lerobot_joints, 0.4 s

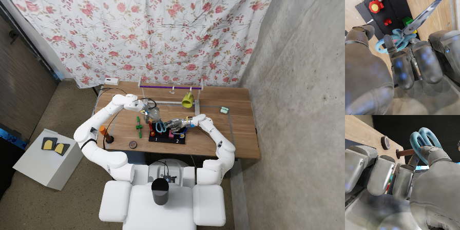R joints -17 -37 -58 -72 52 -18 60, 433 40 174, -69 69 20, -27 -51 81, 7, tips -55 -153 232, -54 -167 233, -29 -143 139, -8 -144 135, 11 -149 126. L joints -9 64 57 -114 13 -50 -57, 421 141 266, 18 35 -92, 39 -88 -26, 19, tips -62 152 219, -61 180 220, -33 154 124, -12 156 120, 8 162 113. Camera -193 -43 1420, 51 2 -86, 5 -100 0
{"right_j1.pos": -17.4, "right_j2.pos": -37.2, "right_j3.pos": -57.7, "right_j4.pos": -71.8, "right_j5.pos": 52.1, "right_j6.pos": -17.6, "right_j7.pos": 60.2, "right_grip.pos": 8, "right_thumb_x.pos": -55.3, "right_thumb_y.pos": -152.7, "right_thumb_z.pos": 231.9, "right_index_x.pos": -53.9, "right_index_y.pos": -167.5, "right_index_z.pos": 232.6, "right_middle_x.pos": -28.9, "right_middle_y.pos": -142.6, "right_middle_z.pos": 139.0, "right_ring_x.pos": -8.2, "right_ring_y.pos": -143.6, "right_ring_z.pos": 134.6, "right_little_x.pos": 11.4, "right_little_y.pos": -148.9, "right_little_z.pos": 126.0, "left_j1.pos": -8.8, "left_j2.pos": 64.5, "left_j3.pos": 57.2, "left_j4.pos": -114.0, "left_j5.pos": 13.2, "left_j6.pos": -49.6, "left_j7.pos": -57.1, "left_grip.pos": 20, "left_thumb_x.pos": -62.1, "left_thumb_y.pos": 152.0, "left_thumb_z.pos": 219.1, "left_index_x.pos": -60.8, "left_index_y.pos": 179.7, "left_index_z.pos": 220.0, "left_middle_x.pos": -33.0, "left_middle_y.pos": 153.5, "left_middle_z.pos": 123.6, "left_ring_x.pos": -11.8, "left_ring_y.pos": 156.0, "left_ring_z.pos": 119.8, "left_little_x.pos": 8.1, "left_little_y.pos": 161.5, "left_little_z.pos": 112.5}

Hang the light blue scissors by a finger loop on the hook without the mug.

{"right_j1.pos": -22.2, "right_j2.pos": -38.2, "right_j3.pos": -57.0, "right_j4.pos": -73.3, "right_j5.pos": 64.7, "right_j6.pos": -21.0, "right_j7.pos": 56.8, "right_grip.pos": 0, "right_thumb_x.pos": -55.3, "right_thumb_y.pos": -152.6, "right_thumb_z.pos": 231.9, "right_index_x.pos": -53.8, "right_index_y.pos": -167.2, "right_index_z.pos": 232.5, "right_middle_x.pos": -28.9, "right_middle_y.pos": -142.7, "right_middle_z.pos": 138.9, "right_ring_x.pos": -8.3, "right_ring_y.pos": -143.8, "right_ring_z.pos": 134.5, "right_little_x.pos": 11.4, "right_little_y.pos": -148.9, "right_little_z.pos": 126.0, "left_j1.pos": -10.2, "left_j2.pos": 72.5, "left_j3.pos": 54.7, "left_j4.pos": -111.9, "left_j5.pos": 7.5, "left_j6.pos": -55.2, "left_j7.pos": -56.3, "left_grip.pos": 23, "left_thumb_x.pos": -61.8, "left_thumb_y.pos": 152.5, "left_thumb_z.pos": 218.9, "left_index_x.pos": -60.6, "left_index_y.pos": 179.2, "left_index_z.pos": 219.9, "left_middle_x.pos": -33.0, "left_middle_y.pos": 153.5, "left_middle_z.pos": 123.6, "left_ring_x.pos": -11.8, "left_ring_y.pos": 155.9, "left_ring_z.pos": 119.8, "left_little_x.pos": 8.1, "left_little_y.pos": 161.5, "left_little_z.pos": 112.5}
